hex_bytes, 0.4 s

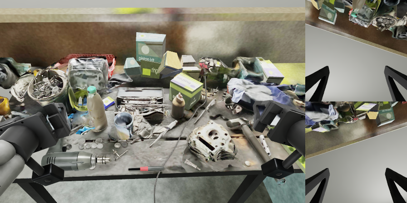R 277 357 320, -3 38 93, -95 -29 9, 89. L -228 354 299, -6 37 93, -93 31 -18, 89. Camera 743, 1 72 70, 100 -1 0

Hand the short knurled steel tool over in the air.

7687818607C68248F3023800800800800800800027
